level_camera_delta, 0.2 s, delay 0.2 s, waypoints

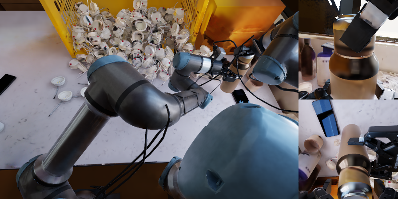R 434 471 493, 13 86 50, -99 9 10, 80. L 438 559 486, 97 26 4, 7 -10 -99, 77. Camera 759, 2 87 50, 100 -3 0

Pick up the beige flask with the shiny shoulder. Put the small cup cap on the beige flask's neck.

R500497500474499502501 L502500506507496499460
